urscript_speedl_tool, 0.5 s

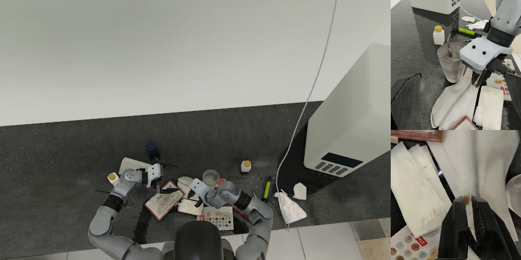R 30 1044 244, -32 92 25, 61 0 79, 6. L -67 899 281, 94 31 10, 12 -2 -99, 82. Camera 1084, 1 88 48, 100 -1 0

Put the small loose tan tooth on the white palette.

speedl(in_tool([-0.094, -0.015, -0.040, -0.05, -0.01, 0.12]), a=5) # right
rq_move(255) # right
speedl(in_tool([0.000, 0.000, 0.000, 0.00, 0.00, 0.00]), a=5) # left
rq_move(1) # left
